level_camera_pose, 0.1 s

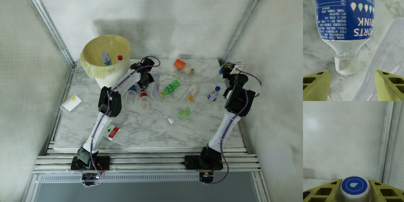R 506 803 753, -9 -10 99, 100 -2 9, 29. L -25 901 671, 13 93 35, 87 -27 41, 49. Camera 963, 1 86 51, 100 -1 0
R626701438491490599600498509029 L494725418513593535587473541049

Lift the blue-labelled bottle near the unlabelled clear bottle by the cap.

R626701438491490599600498509000 L494733419511594532587475542048
